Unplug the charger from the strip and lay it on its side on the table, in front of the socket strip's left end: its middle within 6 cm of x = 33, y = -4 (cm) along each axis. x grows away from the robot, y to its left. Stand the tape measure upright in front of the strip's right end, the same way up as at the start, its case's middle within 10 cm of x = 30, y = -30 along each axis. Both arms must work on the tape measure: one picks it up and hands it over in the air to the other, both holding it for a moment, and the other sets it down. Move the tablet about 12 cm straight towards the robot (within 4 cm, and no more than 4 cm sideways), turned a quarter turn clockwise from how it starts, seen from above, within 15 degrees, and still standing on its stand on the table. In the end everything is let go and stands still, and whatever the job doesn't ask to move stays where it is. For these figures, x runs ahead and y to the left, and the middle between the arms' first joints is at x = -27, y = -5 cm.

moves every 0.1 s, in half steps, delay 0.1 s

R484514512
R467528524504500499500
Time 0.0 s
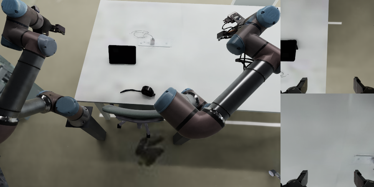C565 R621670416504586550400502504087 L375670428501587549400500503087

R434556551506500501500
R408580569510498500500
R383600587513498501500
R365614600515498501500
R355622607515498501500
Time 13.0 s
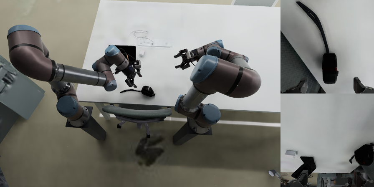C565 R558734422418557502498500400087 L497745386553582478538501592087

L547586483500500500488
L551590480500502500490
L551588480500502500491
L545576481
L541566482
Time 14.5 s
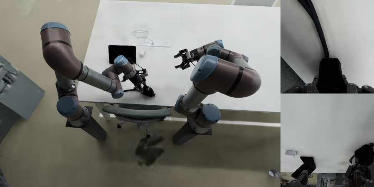C565 R558734423418557502498500400087 L507763382553582477539501592045

L500476502500500500460
L502454501
L516422525500494500490
L531396546500488500490
L558404587500476500490
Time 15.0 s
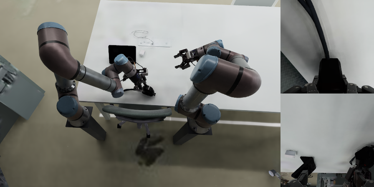C565 R558734423418557502498500400087 L509757383553582478538501592045

L578420621500468500490
L595442648500460500490
L605460666500456500490
L607472672500456500490
L606478670500456500490
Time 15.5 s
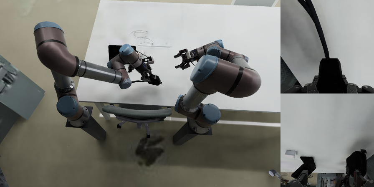C565 R558734423418557502498500400087 L522747402556582488521501598045

L591484647500462500490
L577486624500468500490
L551492584500478500490
L531494554500486500490
L516496531500492500490
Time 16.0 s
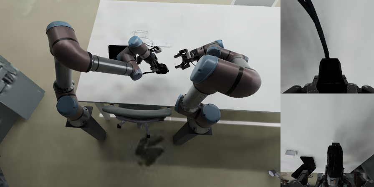C565 R558734423418557502498500400087 L534745421557582497504501600045

L506496517
L502498510
L499498506
L499498502
hold
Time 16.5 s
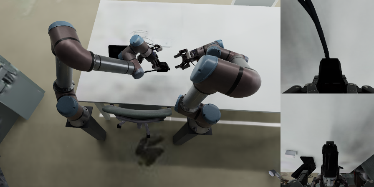C565 R558734423418557502498500400087 L535745423557582498502501600045

hold
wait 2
R484512500500500500493
R467524500500500500493
R445540501500500500484
R426552501500498500484
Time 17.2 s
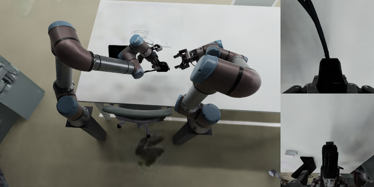C565 R555736423418557502498500400081 L535745423557582498502501600045

R422554500500498500488
R424552500500498500490
R432546500
R440542500
R457530500
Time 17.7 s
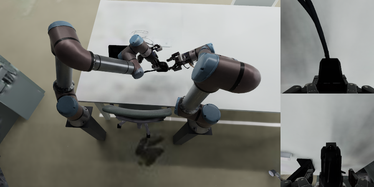C565 R545743423418557502498500400069 L535745423557582498502501600045

R471520499
R484510500498500500460
R491506498498500500460
R496502499498500500460
hold
